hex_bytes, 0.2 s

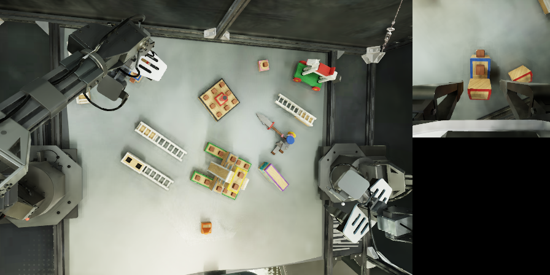R 465 512 -182, -2 100 -1, -68 -2 -73, 43. L -20 663 174, 2 100 1, -87 1 49, 54. Camera 711, 24 97 -4, 97 -24 0

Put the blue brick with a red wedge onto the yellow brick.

8008008007FC7F98002F480280686C800800800024
